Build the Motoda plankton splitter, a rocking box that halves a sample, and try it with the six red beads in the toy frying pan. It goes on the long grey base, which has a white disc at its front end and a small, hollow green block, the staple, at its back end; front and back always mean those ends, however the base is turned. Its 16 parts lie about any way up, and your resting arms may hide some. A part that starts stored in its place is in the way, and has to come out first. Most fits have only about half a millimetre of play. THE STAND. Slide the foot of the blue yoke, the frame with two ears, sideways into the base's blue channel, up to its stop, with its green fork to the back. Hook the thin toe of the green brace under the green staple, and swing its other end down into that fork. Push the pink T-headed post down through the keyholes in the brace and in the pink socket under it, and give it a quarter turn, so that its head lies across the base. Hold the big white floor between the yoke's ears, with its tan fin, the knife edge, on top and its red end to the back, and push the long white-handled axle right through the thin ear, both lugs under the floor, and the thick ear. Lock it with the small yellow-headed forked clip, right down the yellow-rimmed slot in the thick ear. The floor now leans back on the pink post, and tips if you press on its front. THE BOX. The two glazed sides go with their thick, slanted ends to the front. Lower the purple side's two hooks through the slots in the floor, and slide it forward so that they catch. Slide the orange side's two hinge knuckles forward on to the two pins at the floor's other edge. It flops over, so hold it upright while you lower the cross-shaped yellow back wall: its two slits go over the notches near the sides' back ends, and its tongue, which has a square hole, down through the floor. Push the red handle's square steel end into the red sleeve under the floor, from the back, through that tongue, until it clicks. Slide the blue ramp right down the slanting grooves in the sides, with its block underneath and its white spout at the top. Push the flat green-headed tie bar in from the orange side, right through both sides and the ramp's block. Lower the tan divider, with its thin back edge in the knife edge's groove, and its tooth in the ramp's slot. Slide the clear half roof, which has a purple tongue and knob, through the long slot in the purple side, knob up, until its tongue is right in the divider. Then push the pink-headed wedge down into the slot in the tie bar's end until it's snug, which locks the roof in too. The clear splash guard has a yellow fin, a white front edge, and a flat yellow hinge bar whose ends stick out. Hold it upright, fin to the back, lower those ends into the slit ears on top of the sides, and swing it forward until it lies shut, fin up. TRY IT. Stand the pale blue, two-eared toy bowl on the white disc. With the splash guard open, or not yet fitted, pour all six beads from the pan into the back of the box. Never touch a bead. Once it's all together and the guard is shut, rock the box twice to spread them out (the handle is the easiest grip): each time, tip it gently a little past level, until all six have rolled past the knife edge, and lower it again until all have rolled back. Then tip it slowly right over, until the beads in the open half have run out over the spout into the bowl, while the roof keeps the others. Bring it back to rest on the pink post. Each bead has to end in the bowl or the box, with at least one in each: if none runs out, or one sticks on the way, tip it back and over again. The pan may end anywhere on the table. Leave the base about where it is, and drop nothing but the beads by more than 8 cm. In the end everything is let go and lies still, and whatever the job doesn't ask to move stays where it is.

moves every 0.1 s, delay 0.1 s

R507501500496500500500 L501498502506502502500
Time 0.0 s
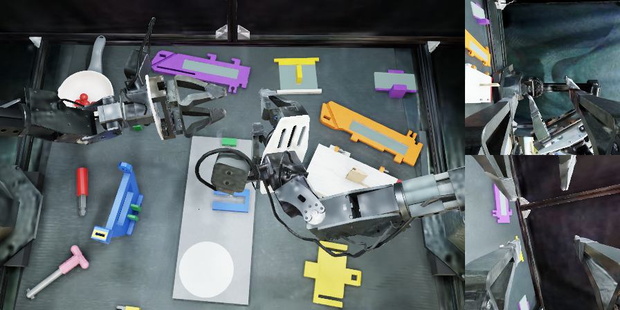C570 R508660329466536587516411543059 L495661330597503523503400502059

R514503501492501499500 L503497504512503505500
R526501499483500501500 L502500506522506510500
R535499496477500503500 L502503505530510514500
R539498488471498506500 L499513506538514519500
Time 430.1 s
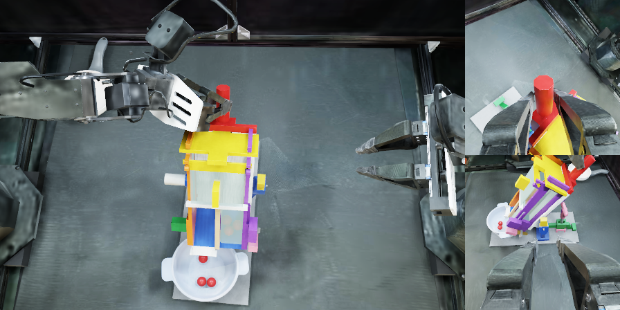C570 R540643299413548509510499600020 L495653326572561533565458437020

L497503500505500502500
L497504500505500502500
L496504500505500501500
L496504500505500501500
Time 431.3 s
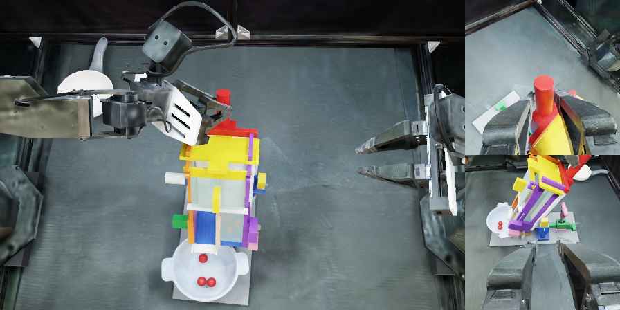C570 R540643299413548509510499600020 L495651323573558537564462433020

L502501503
L502501503
L502501503
L502501503
L501501502
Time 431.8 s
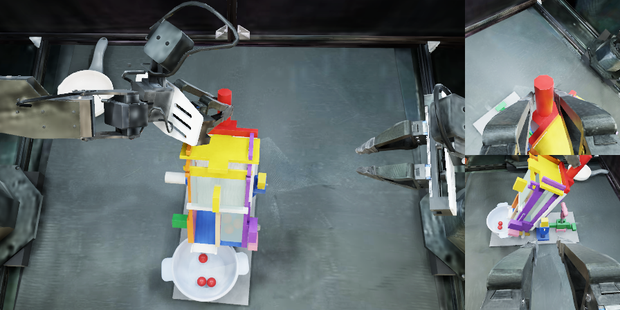C570 R540643299413548509510499600020 L495651324573558538564463433020

L500501502
hold
L500501502
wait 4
L499500505499499500500
L497499510499498500500
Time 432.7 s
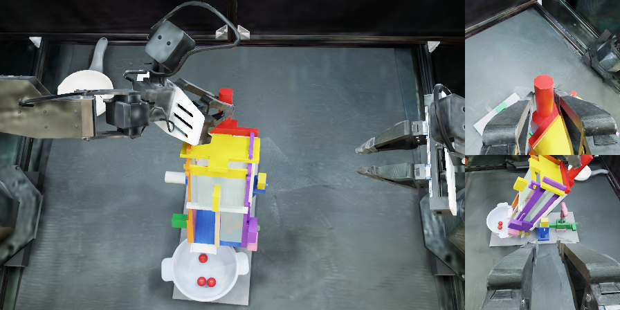C570 R540643299413548509510499600020 L496652324573557538564463433020

L498501513498498500500
L498503514496498501500
L499505515494499501500
L499505516493499501500
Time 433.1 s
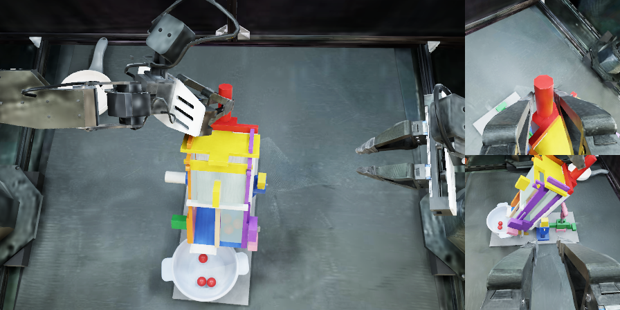C570 R540643299413548509510499600020 L496653327572559536565460436020

L499507516492499501500
L499506516491499501500
L498508515491499501500
L497509515491499502500
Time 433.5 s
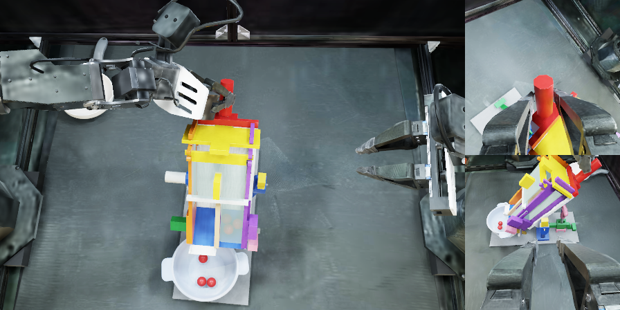C570 R540643299413548509510499600020 L496656330571564529566455440020

L497508514491499501500
L497510514490499501500
L497510514490499501500
L498510514490499501500
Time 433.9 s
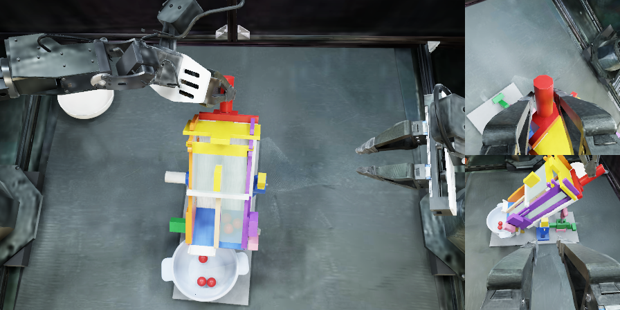C570 R540643299413548509510499600020 L496659333570568522566448446020

L498512514489499502500
L498512514488499501500
L498514514487500501500
L498515514486500501500
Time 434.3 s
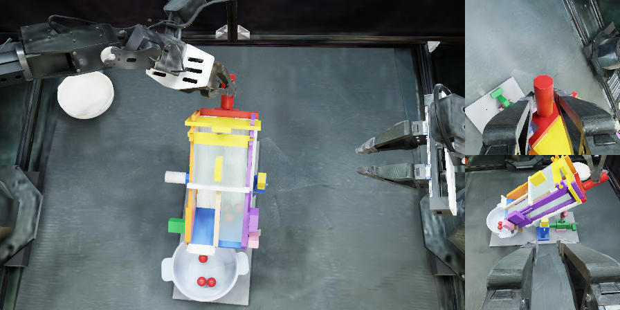C570 R540643299413548509510499600020 L496663337569571512568443454020

L498518514484499501500
L498519514483499501500
L498521514482500501500
L498522513480500500500
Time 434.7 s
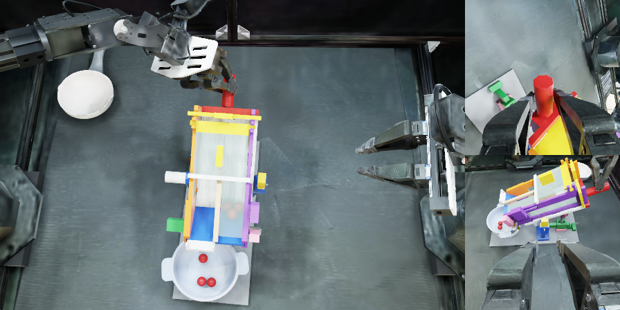C570 R540643299413548509510499600020 L497670340567574498569436466020

L498523511480499500500
L499523510480499500500
L498522509481500500500
L498522507480500500500
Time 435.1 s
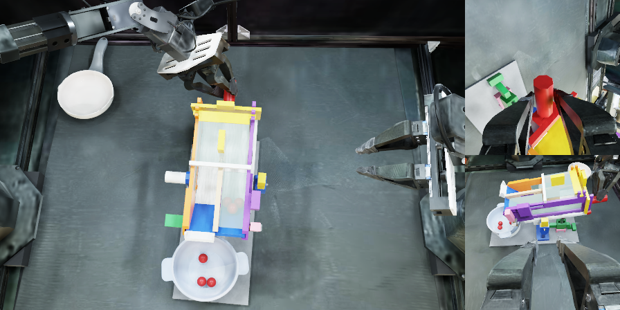C570 R540643299413548509510499600020 L497680343566572479570431483020

L499520505482500500500
L498518505484499500500
L498511504488499499500
L499506504492499499500
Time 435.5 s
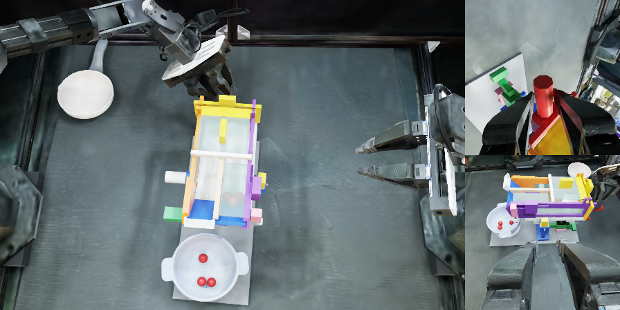C570 R540643299413548509510499600020 L497689343564568464572431498020

L498502505494499498500
L498501505495499498500
L498501505496499499500
L498501505496499499500
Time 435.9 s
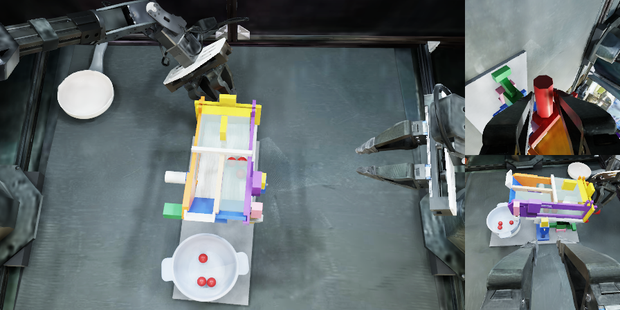C570 R540643299413548509510499600020 L497692342564565459572431503020

L500499502498500498500
L503498498
L502497498
L501497499
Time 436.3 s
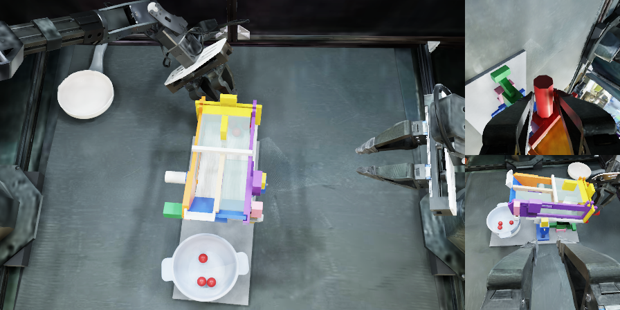C570 R540643299413548509510499600020 L497692342564564457572431505020

L501497499
L501498499
L501497499
L500498499
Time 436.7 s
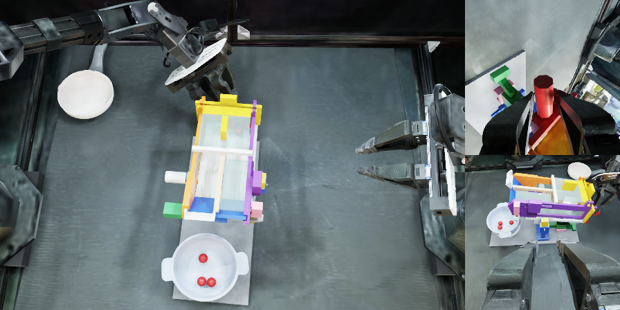C570 R540643299413548509510499600020 L497692342564563457572431505020

hold
hold
L500498499
hold
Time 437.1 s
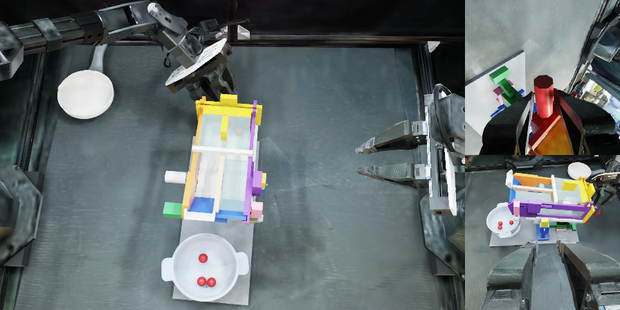C570 R540643299413548509510499600020 L498692342565563457571430505020

L500498499
L499498499
hold
L500498499
hold
L500499499500501500518
L500499499500501500518
L500498499500501500511
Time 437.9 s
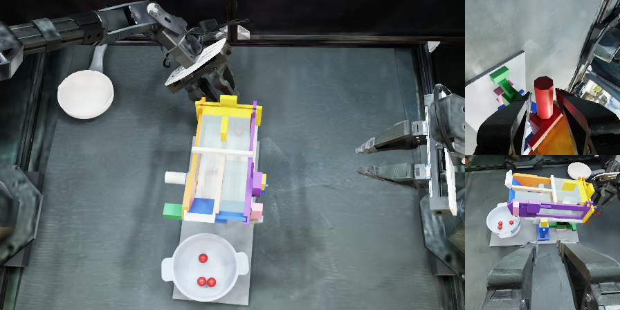C570 R540643299413548509510499600020 L498692343565563458571430505031

L500498499
L501498499
L502498500
hold
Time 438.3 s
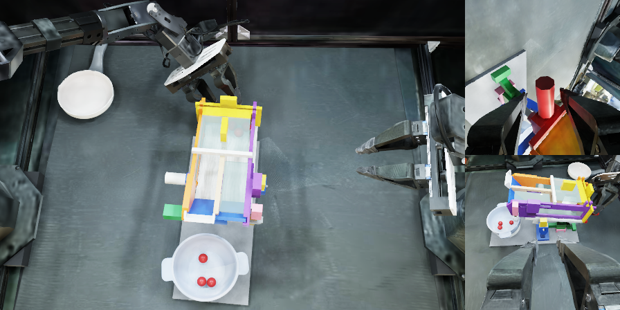C570 R540643299413548509510499600020 L497693342564563457572430505037

L496500501499499501500
L491501503498498502500
L486497507498497502500
L482493509498498501500
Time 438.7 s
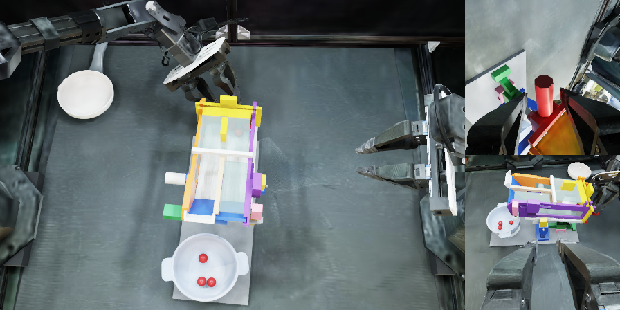C570 R540643299413548509510499600020 L496692343564563457572431505037

L477487511
L474483511
L465474509504502500500
L457468507509504498500
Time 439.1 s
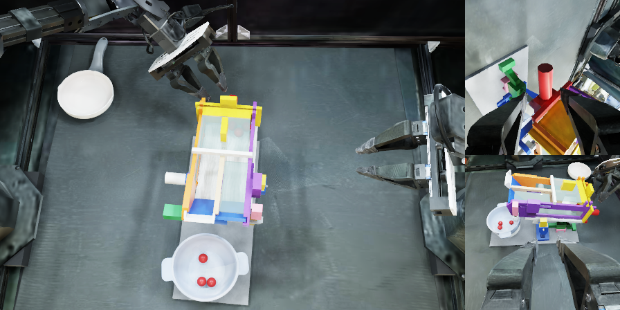C570 R540643299413548509510499600020 L489686347565563458572430506037

L454463496518507495500
L454461488525509492500
L462464473529513491500
L467469462531515491500
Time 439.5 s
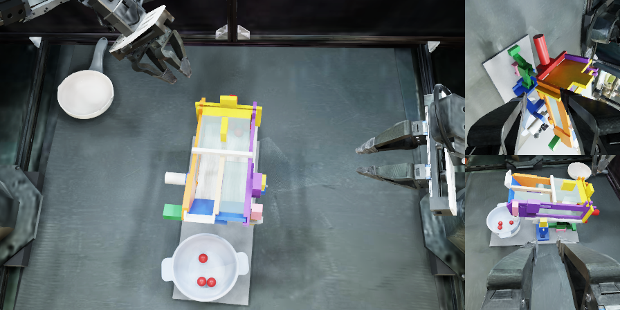C570 R540643299413548509510499600020 L474670346567567468565426481037

L471475459531515491500
L474478458532515490500
L474481458532514490500
L475484457532514491500
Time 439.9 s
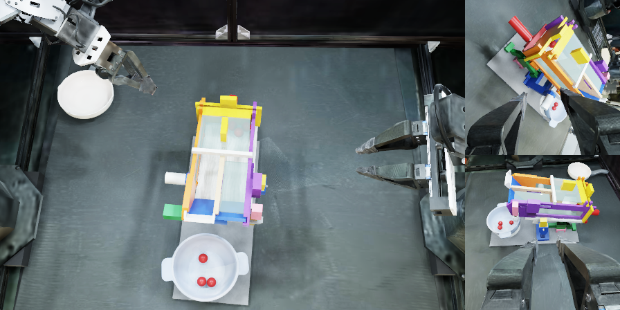C570 R540643299413548509510499600020 L463658333573567484547434441037

L476486455532515491500
L477488455533515492500
L479490456532514492500
L482491456532514492500
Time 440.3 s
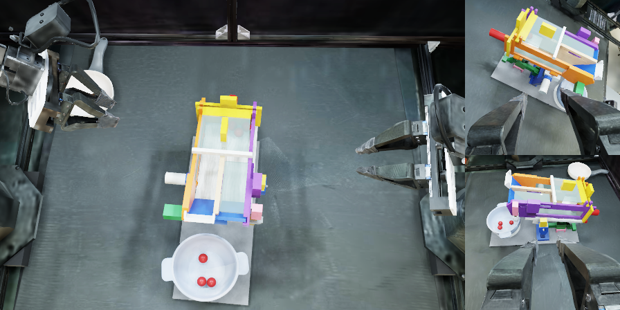C570 R540643299413548509510499600020 L453648317581559498526461412037

L486496464527512494500
L491499470522510495500
L495503481516507498500
L499505485513506499500
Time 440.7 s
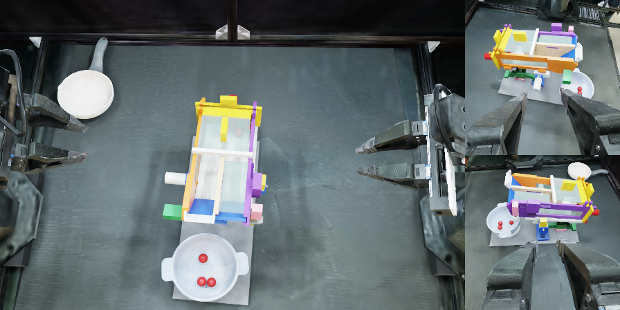C570 R540643299413548509510499600020 L446642304587549504511489401037

L501508492509503501500
L503510494507502502500
L505511497504501503500
L506512499502501504500
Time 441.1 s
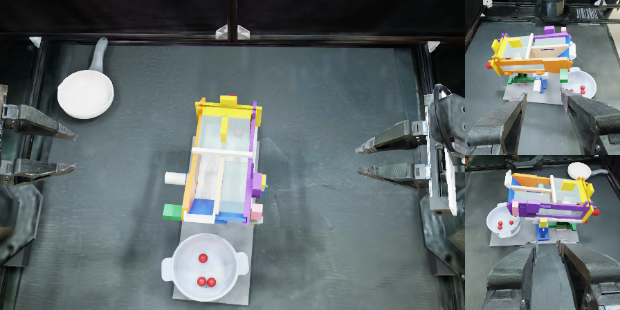C570 R540643299413548509510499600020 L444641300589545506507499400037

L506512500501501504500
L506512501500500504500
L506513502500500504500
L506512502500499504500
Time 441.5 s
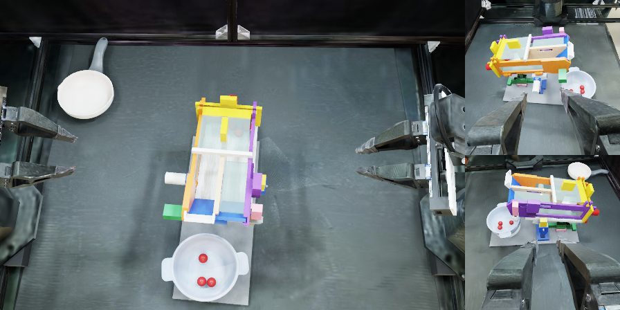C570 R540643299413548509510499600020 L445641300589545505506500400037

L505510501500499504500
L504507500
L502503499
L501501498
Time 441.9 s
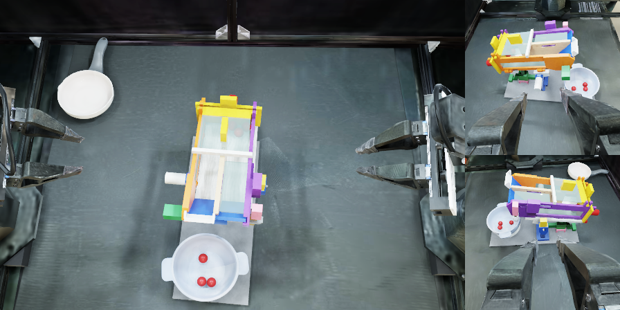C570 R540643299413548509510499600020 L446643301588548507507501400037

hold
hold
hold
hold
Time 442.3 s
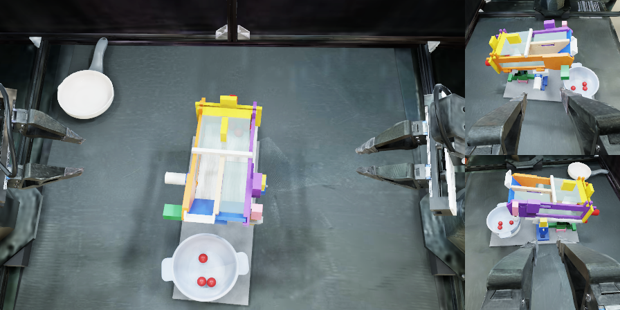C570 R540643299413548509510499600020 L446644300588548506507501400037

hold
hold
hold
hold
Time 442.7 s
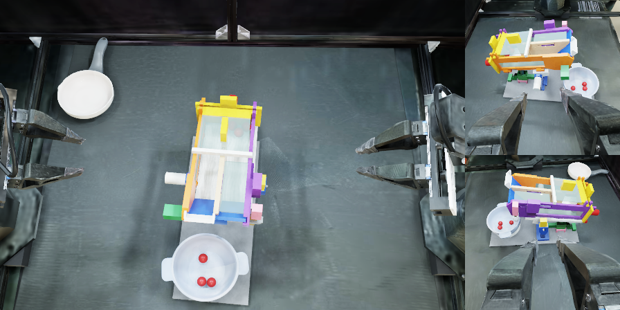C570 R540643299413548509510499600020 L446644300588548506507501400037

hold
hold
hold
hold
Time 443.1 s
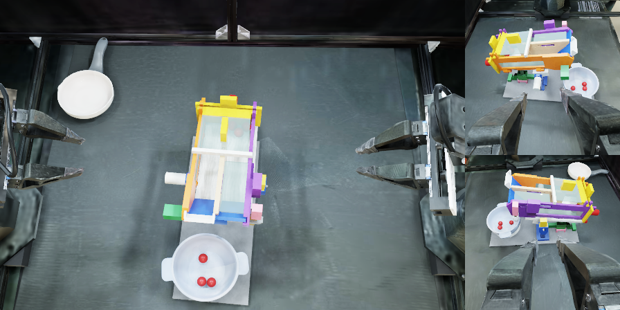C570 R540643299413548509510499600020 L446644300588548506507501400037

hold
hold
hold
hold
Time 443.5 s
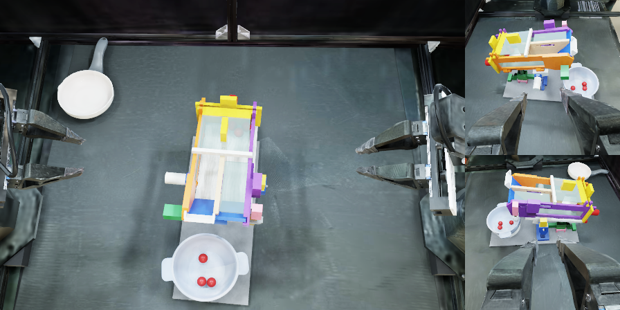C570 R540643299413548509510499600020 L446644300588548506507501400037

done
